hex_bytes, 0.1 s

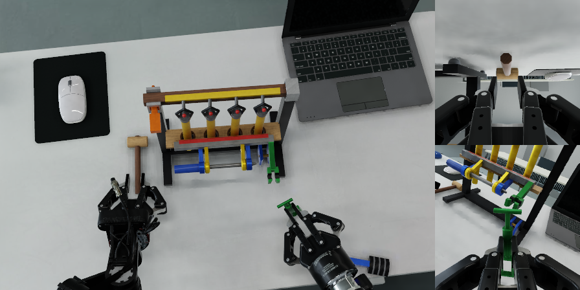R 146 1109 256, -45 29 84, 80 -29 53, 12. L -171 1176 338, -3 50 87, -100 -1 -4, 29. Camera 1212, 0 94 33, 100 0 0

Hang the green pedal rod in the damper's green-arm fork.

8337D583D7CB8068B8FFF800800800800800800AA1
